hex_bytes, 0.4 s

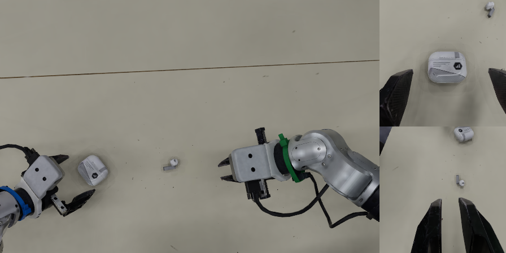R 60 804 160, -74 67 -5, -21 -16 96, 14. L -206 886 168, 62 60 50, 64 -2 -77, 75. Camera 940, 0 96 28, 100 0 0

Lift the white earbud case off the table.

800800800800800800D527E77FE8417F0806804261
